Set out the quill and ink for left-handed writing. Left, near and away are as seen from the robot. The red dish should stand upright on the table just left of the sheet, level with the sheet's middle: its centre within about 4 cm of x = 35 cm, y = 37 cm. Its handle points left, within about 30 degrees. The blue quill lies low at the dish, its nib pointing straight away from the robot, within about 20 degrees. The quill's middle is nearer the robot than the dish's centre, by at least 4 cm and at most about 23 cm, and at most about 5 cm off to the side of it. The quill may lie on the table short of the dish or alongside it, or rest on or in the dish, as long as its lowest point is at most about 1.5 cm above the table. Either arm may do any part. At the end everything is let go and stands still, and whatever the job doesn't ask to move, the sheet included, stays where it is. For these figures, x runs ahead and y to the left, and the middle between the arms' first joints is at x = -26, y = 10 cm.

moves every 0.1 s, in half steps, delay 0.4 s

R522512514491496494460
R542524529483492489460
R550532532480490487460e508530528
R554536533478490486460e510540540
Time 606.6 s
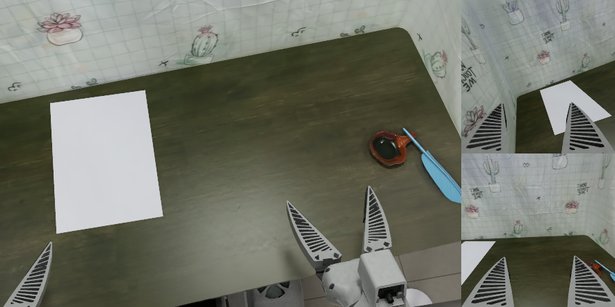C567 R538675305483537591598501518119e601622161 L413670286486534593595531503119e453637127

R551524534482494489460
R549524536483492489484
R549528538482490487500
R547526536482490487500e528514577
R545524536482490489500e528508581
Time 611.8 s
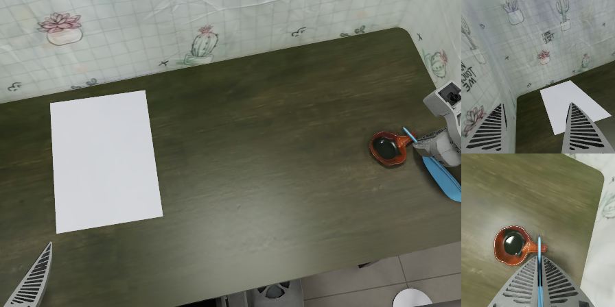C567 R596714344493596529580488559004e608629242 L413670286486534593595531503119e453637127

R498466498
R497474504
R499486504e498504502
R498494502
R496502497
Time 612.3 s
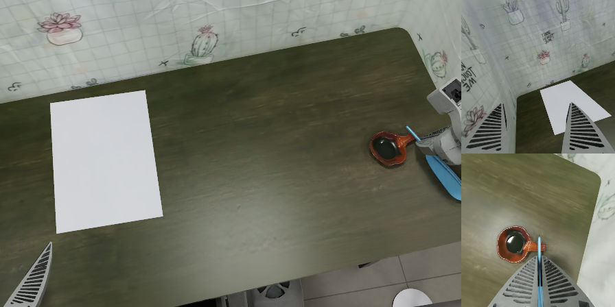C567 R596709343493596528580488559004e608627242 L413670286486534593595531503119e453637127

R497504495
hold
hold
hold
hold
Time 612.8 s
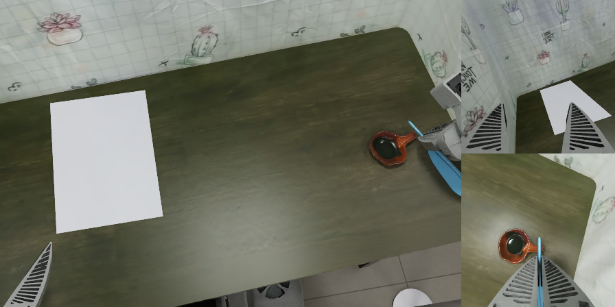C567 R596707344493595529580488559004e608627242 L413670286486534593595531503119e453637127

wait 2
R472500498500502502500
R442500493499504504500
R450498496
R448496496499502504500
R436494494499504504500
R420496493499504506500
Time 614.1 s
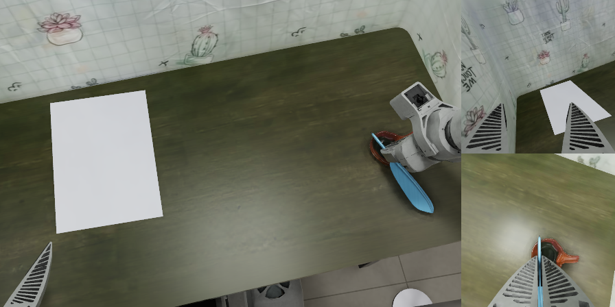C567 R576709339490596527583493555004e606628247 L413670286486534593595531503119e453637127

R454486507502502502500
R438492498499504504500
R426494496499504504500
R453494503
R451496500501502504500
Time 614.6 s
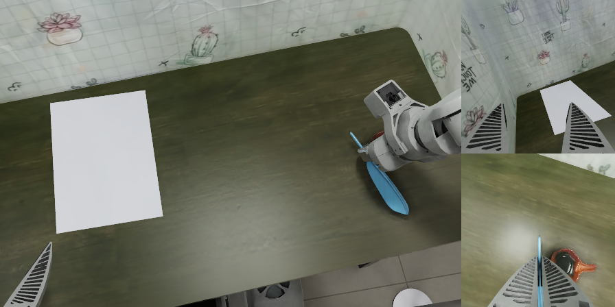C567 R563708337490596526585495553004e604626252 L413670286486534593595531503119e453637127

R438498494499504504500e492496515
R424498494499504504500e488494522
R451482513503504505500
R450484510503504505500
R436496496499506504500
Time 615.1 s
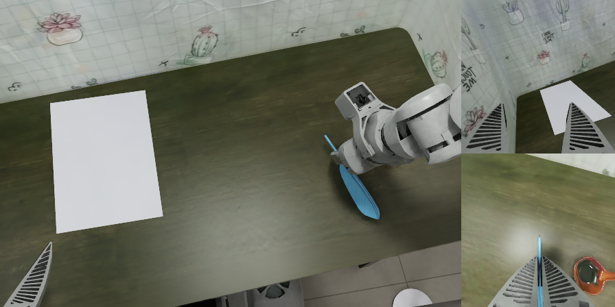C567 R548710333488596523586499550004e601628256 L413670286486534593595531503119e453637127

R420496493499504504500
R447494500e493484519
R447494500499502504500e495478519
R440482511503506505500
R424486504501506506500
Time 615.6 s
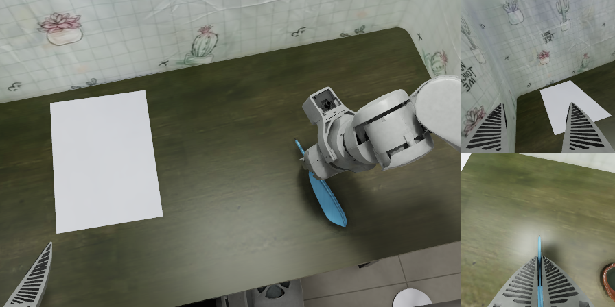C567 R534708333486596524588501547004e597629261 L413670286486534593595531503119e453637127

R446494495
R448496496499504504500e487488520
R436498494499506504500e485478528
R423484502501506504500
R448482510
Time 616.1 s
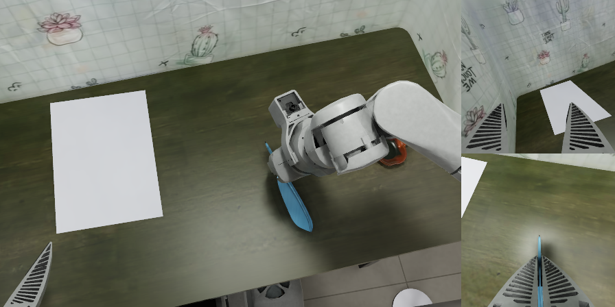C567 R519708331483596523589505545004e593628266 L413670286486534593595531503119e453637127

R446484508501502504500
R436494496499504504500
R426494494499506504500
R448484506501504504500
R446484506501504504500
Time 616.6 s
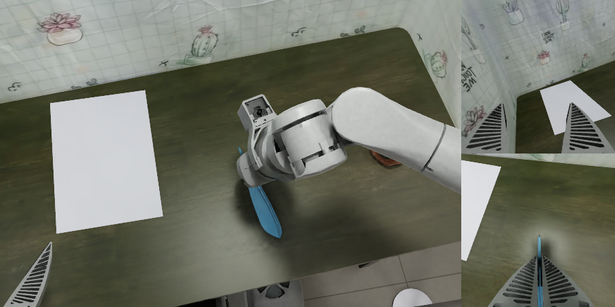C567 R506708328482596522590507542004e589625272 L413670286486534593595531503119e453637127

R436496496499506504500e469478529
R424494494499504504500
R447486504
R451494500499504504500
R442500495499506504500e464480525
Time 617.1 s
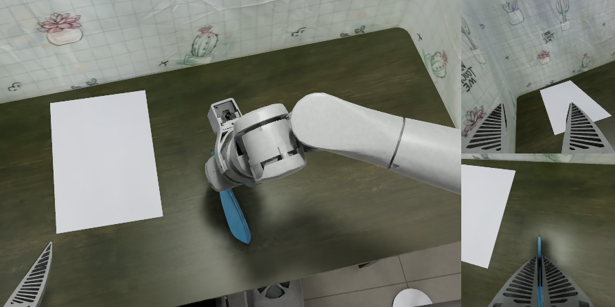C567 R491709325481596521592510538004e582621278 L413670286486534593595531503119e453637127

R428498493499506504500e453478529
R447488502
R447492500500504502500
R440500495498506502500
R427500490499504504500e446482524
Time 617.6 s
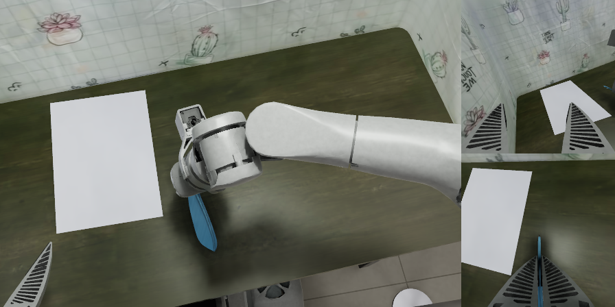C567 R478709324478595520592513536004e574619283 L413670286486534593595531503119e453637127

R454502495e465472519
R449492502501504504500
R437492500499506504500
R424496492497506504500
R451500492e457476513
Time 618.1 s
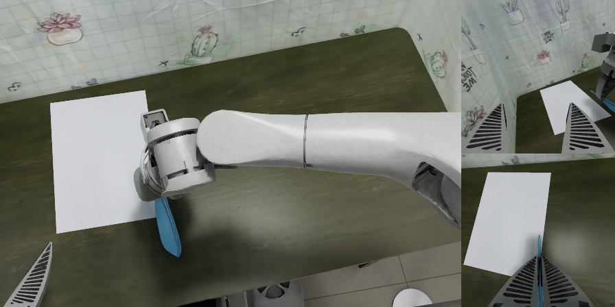C567 R463709321476595520593516533004e563617288 L413670286486534593595531503119e453637127

R451502490497504504500e458472511
R437492502501504504500
R423492498501506504500
R450498496
R451500492498504502500e455482503
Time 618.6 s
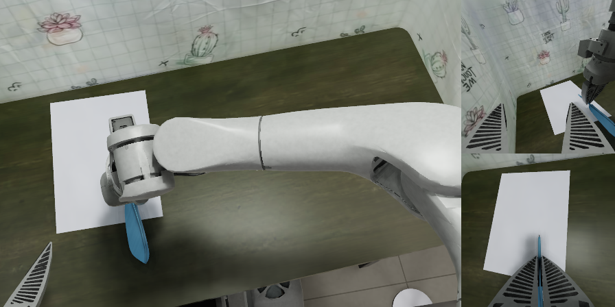C567 R448709319474595519594520529004e551614291 L413670286486534593595531503119e453637127

R440502493497504504500e443482501
R423494498501504504500
R452496498
R451498492498504502500
R438500492497506504500
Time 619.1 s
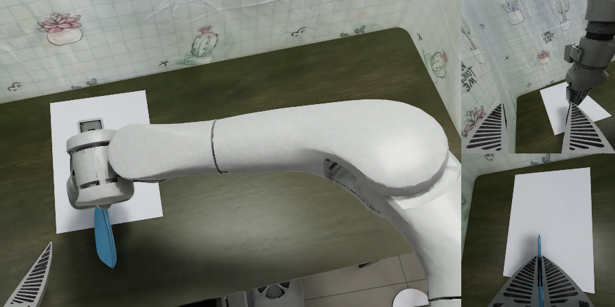C567 R433708317472594519594523526004e539613291 L413670286486534593595531503119e453637127

R425502488497506506500
R453502490
R453506490
R444508493500504502500
R451506488
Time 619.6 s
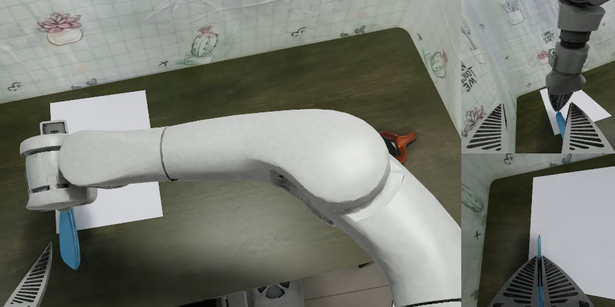C567 R418708316470593519594525522004e526614289 L413670286486534593595531503119e453637127

R461510488497502504500
R465514492
R477512492
R481512493
R482514497
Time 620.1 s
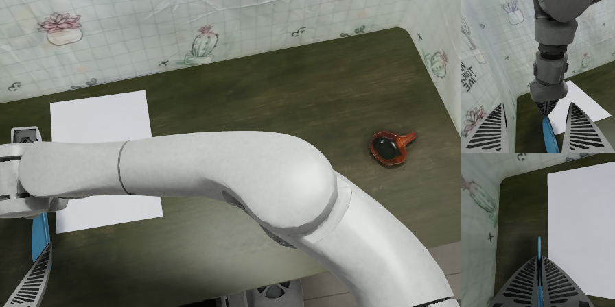C567 R408709314469593520594527520004e516616284 L413670286486534593595531503119e453637127

R484516497
R492512499
R496512501
R495512503
R496512501e490518486
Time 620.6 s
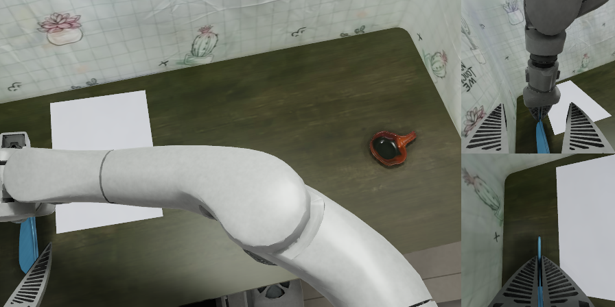C567 R401712313468593519594528519004e510619280 L413670286486534593595531503119e453637127

R496512501e490518486
R496512497
R496510499
R494508501
R498506502500500500514
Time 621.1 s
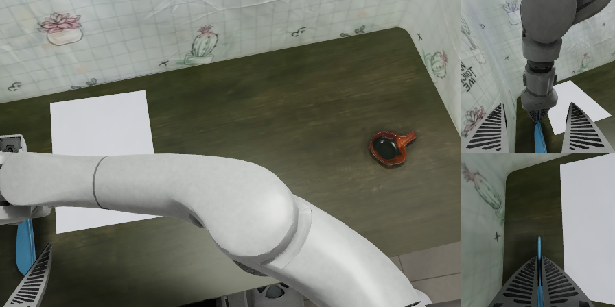C567 R400714313468593519594528520004e508621278 L413670286486534593595531503119e453637127

R500504502500500500511
R501502504500500500507
R501502504
hold
hold
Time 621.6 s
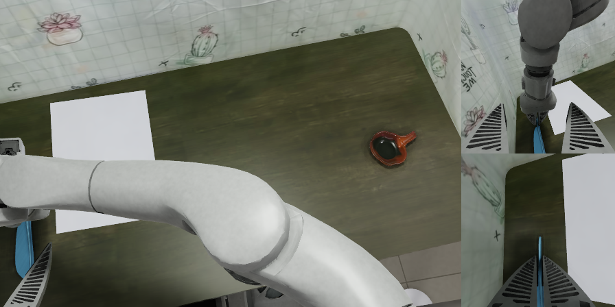C567 R399715312468593518594528520014e506623276 L413670286486534593595531503119e453637127

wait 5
R508476501
R516450503
R538440514502506498540
R557448521505512497540
R540468518504510499540
R544482519504510499540
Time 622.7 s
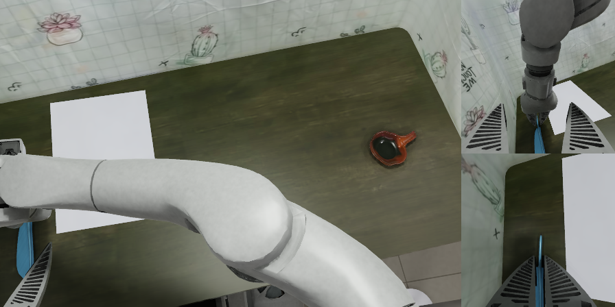C567 R400712311468593518594528520014e509621278 L413670286486534593595531503119e453637127

R562490518505512497540
R577492524505516495523
R553494521505512497509e533466521
R551488520505510497500
R559486522505512497500
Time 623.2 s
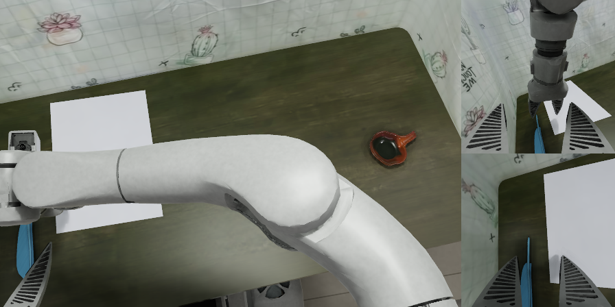C567 R412706313472593522596525514094e519617285 L413670286486534593595531503119e453637127

R577492522505516495500
R554494517503512496500
R552490518505510497500
R566492519505512495500e533464511
R578492519505516495500
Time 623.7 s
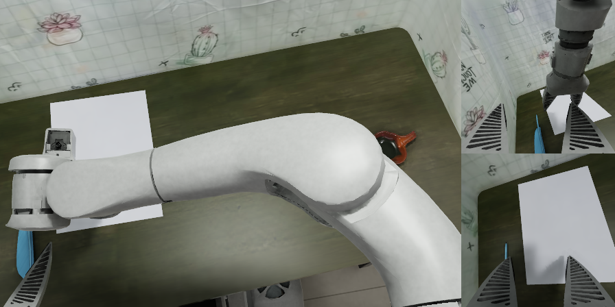C567 R428706316479594528598521504102e529611290 L413670286486534593595531503119e453637127

R546486519505510497500
R550490516505510497500
R566492517505514495500
R578492519505516495500
R550490516505510497500
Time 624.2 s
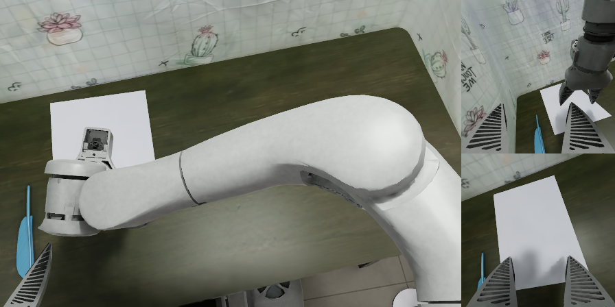C567 R441706319485594532598517496102e537606292 L413670286486534593595531503119e453637127

R552492514503510496500
R566494517503514494500
R578492520505516495500
R550490514505510497500
R552490514505510497500
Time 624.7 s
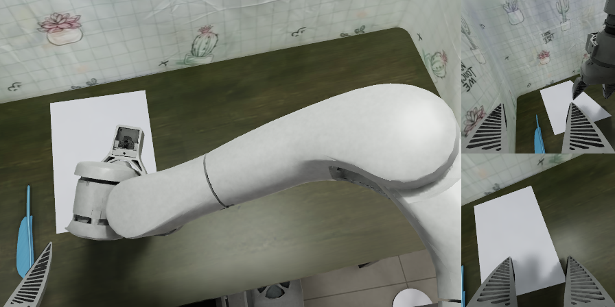C567 R455706321491593536598514488102e543601293 L413670286486534593595531503119e453637127

R566492517505514497500
R578492519505516495500
R552492514503512496500
R551490512503510496500
R565492514505514495500
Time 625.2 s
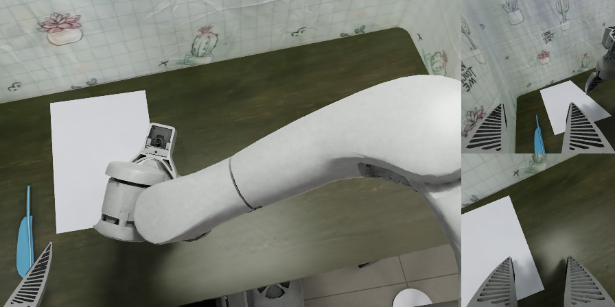C567 R471706324498592539597511478102e549597293 L413670286486534593595531503119e453637127

R576492516505516495500
R551490512505510497500
R553492512505510497500
R564492516505514497500
R576490520505516495500
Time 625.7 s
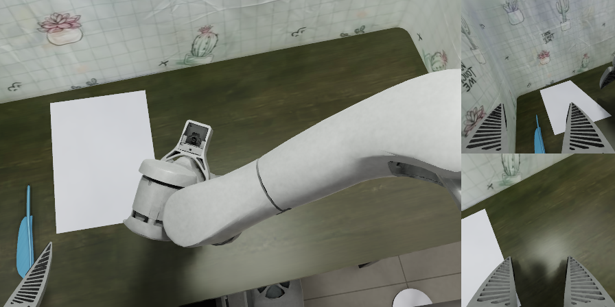C567 R486706326507591541595507469102e556594292 L413670286486534593595531503119e453637127

R550490516505510497500
R549490512505510497500
R565492514505512497500
R574492518505514495500
R548490516505510497500
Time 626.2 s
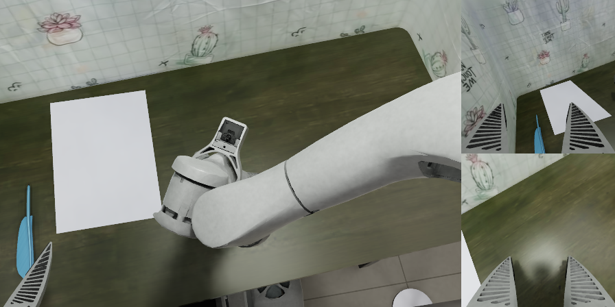C567 R499706329513590542592505461102e561592291 L413670286486534593595531503119e453637127

R546490513504510499500
R565492514505514497500
R574492518507516495500
R548490516505510497500
R548490514505510497500
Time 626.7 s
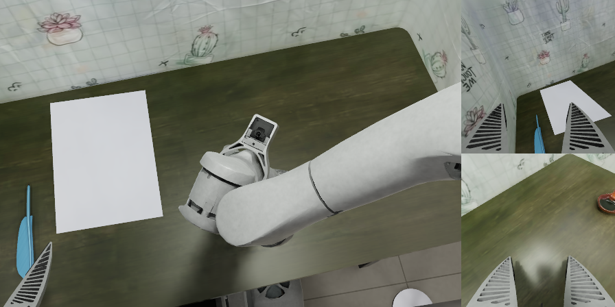C567 R513706331520588543588503453102e566590290 L413670286486534593595531503119e453637127

R565492514505512497500
R574492516505516495500
R546492513505512497500
R548492514507512497500
R567496515507518495500
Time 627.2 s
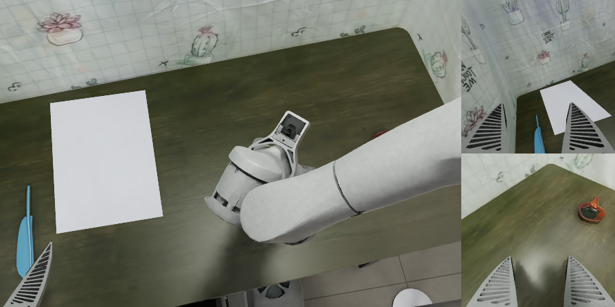C567 R530706334529586543583501444102e572589287 L413670286486534593595531503119e453637127

R574496516507520493500
R551496512505514495500
R551500508505516495500
R567502511505522493500
R578508508506526491500
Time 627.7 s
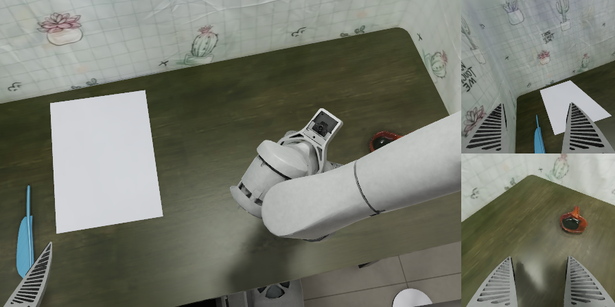C567 R543706336536583543576500435102e576588286 L413670286486534593595531503119e453637127

R576508508508526489500
R574508506508526489500
R566508506506522491500
R542504503503514494500
R535504499503512496500
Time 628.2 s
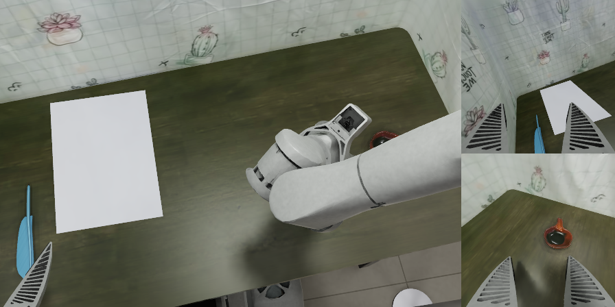C567 R560706340550577540562500422102e576590286 L413670286486534593595531503119e453637127

R535504499503514496500
R536504500503514494500
R528504500503510496500
R525504498501508496500
R521502497500508498500
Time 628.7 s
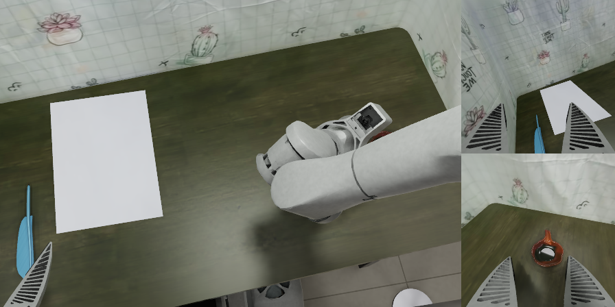C567 R571708342559573535551500414102e574593287 L413670286486534593595531503119e453637127

R516500499500506498500
R514502498500506498500
R513502496500506498500
R513502496
R513500496500506498500
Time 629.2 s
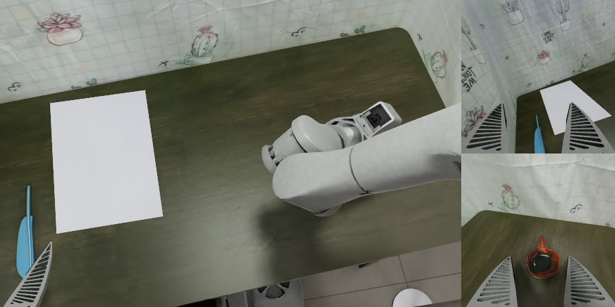C567 R576708343563571533546500411102e574595287 L413670286486534593595531503119e453637127

R511500496
R507502495
R505500495
R505500495
R503500494
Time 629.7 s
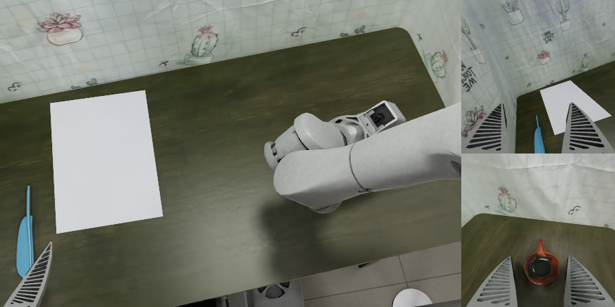C567 R578709343564570532544501410102e574596287 L413670286486534593595531503119e453637127

R503500494
hold
hold
hold
hold
hold
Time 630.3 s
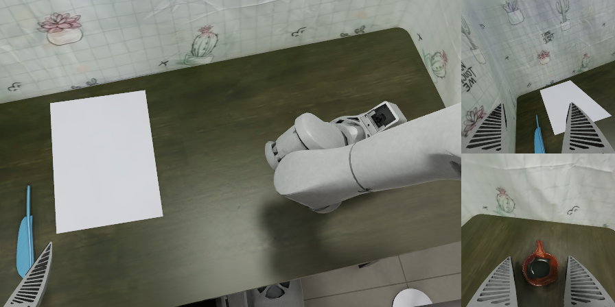C567 R579709343565570531543500410102e574597287 L413670286486534593595531503119e453637127

R502512500
R506526499
R504528501500500500495
R497524504502498500495
R495520507
R494518509
R494510509502498502495
R493502509500498502495e507508497
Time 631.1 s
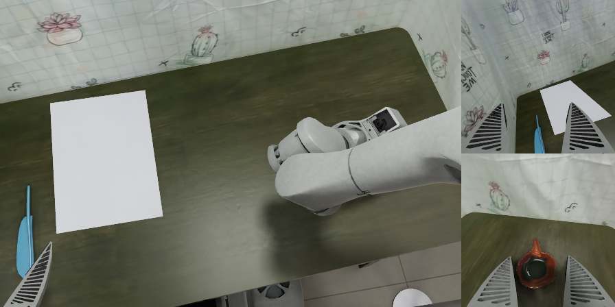C567 R581714341566569530542499409096e574600287 L413670286486534593595531503119e453637127

R493500509500498502491
R495502503500498500491
R495500503502498500491
R495498505502498500491
R495500505500498500491
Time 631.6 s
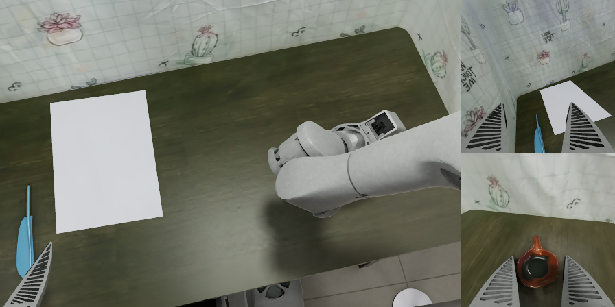C567 R581716342565570530542500409088e574603287 L413670286486534593595531503119e453637127

R497500504500500500491
R498500502500500500491
R498500500500500500495
R498500500500500500495
R498482500500500500495
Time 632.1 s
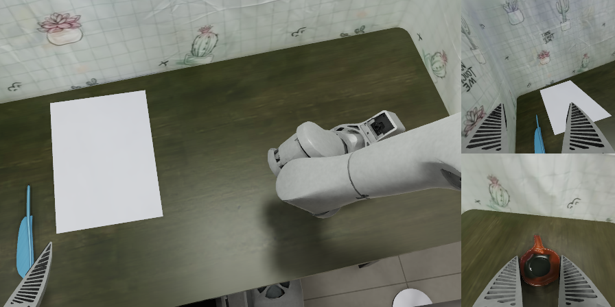C567 R581716342565570531543500410076e574603287 L413670286486534593595531503119e453637127

R500464500500500500506
R504468503
R504484503
R506494499
R507496497
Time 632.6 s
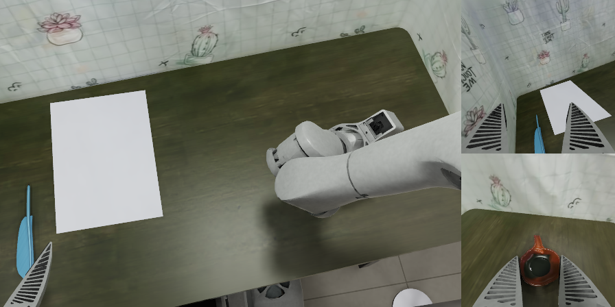C567 R580713342565570531543500410076e574602287 L413670286486534593595531503119e453637127

R507496497
R507498497
R504498501
R504498501
hold
hold
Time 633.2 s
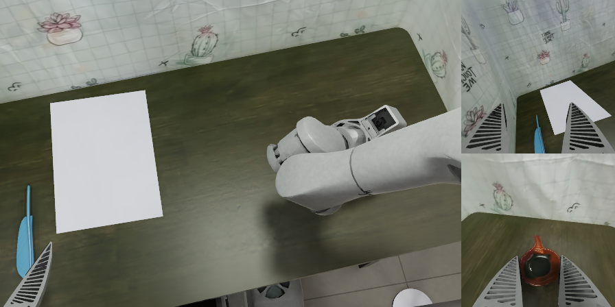C567 R580712343565570531543500410076e574599287 L413670286486534593595531503119e453637127

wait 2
R471496502500488500500
R441494501500476500500
R448494506502480500500
R446492506502480500500
R432492507502474500500
R428492507500472502500
R428492507500472502500
R422492506502470500500
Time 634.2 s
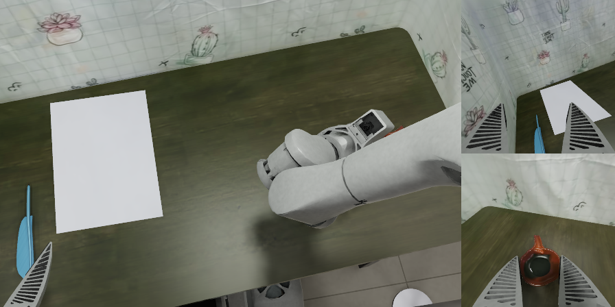C567 R572711342561569538554499416076e571597288 L413670286486534593595531503119e453637127

R426494504502472500500
R426496504500472500500
R422496506500470500500
R424498504500472502500
R425500502500472502500
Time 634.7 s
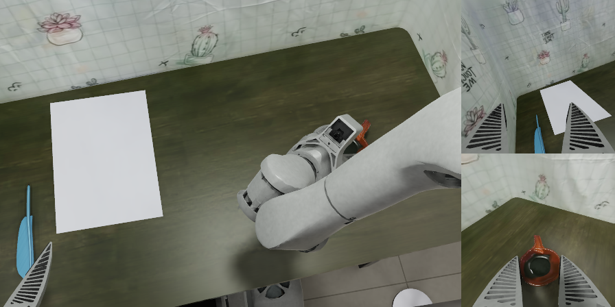C567 R555709342550570551572500430076e565594290 L413670286486534593595531503119e453637127

R420500504500470500500
R423500502500472500500
R423500502500472500500
R419502499500470500500
R423502500500472502500
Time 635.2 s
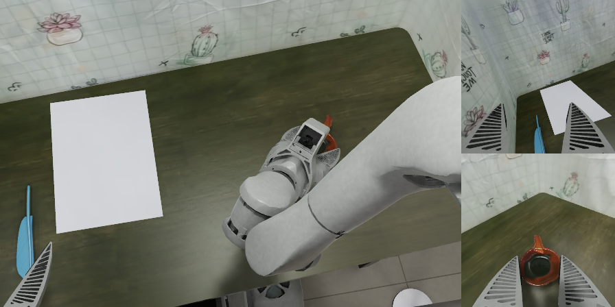C567 R538708343537570561586500449076e559591292 L413670286486534593595531503119e453637127

R423502500500472502500
R421500500500470500500
R425500498500472500500
R425500498500472500500
R419502499500470500500
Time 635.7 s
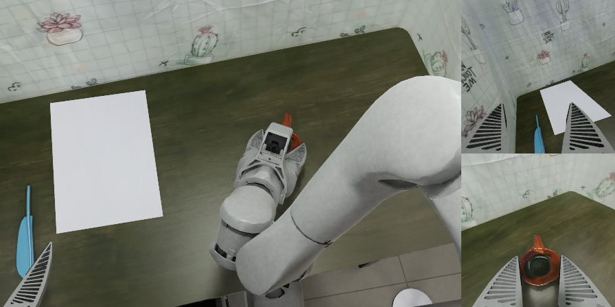C567 R521709343522570568595500469076e553589293 L413670286486534593595531503119e453637127

R423502500500472500500
R425500500500472502500
R421500500500470502500
R427500501500472500500
R427500499500472500500
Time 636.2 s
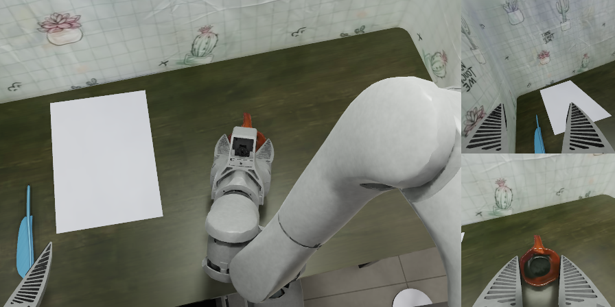C567 R503709343506570571600500492076e548587293 L413670286486534593595531503119e453637127

R421500498500472500500
R425498498500474500500e478488499
R423498498500472500500
R419498499500470500500
R425500498500472500500
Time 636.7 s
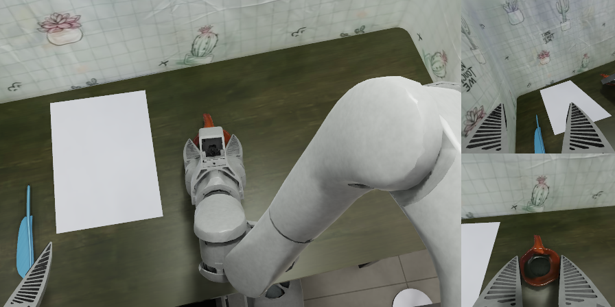C567 R488709343491570571599500513076e545585293 L413670286486534593595531503119e453637127

R427500499500472502500
R421500498500472502500
R430500497500474500500
R426498494500472500500e502510502
R418498495500470500500e504514503
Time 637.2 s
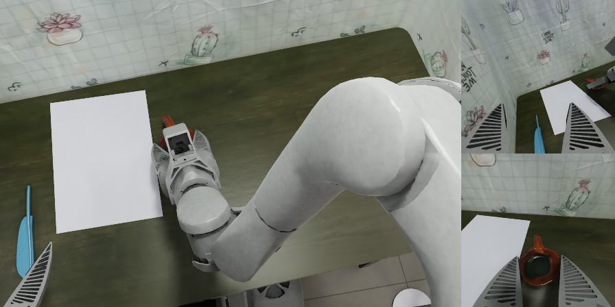C567 R468709344473570566593500538076e541582292 L413670286486534593595531503119e453637127

R428504495500474502500
R427506490498474502500
R421506487498472500500
R423504490500472500500
R423504488500472500500e489522502
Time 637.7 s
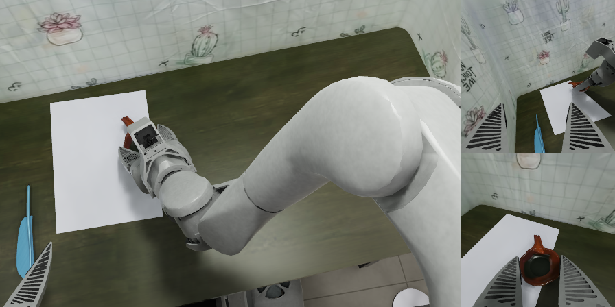C567 R451708345459569559582499558076e539583292 L413670286486534593595531503119e453637127

R419506487498470502500e489526502
R431508489496474501500
R431506489498474500500
R421504487500470500500
R423506486500472500500
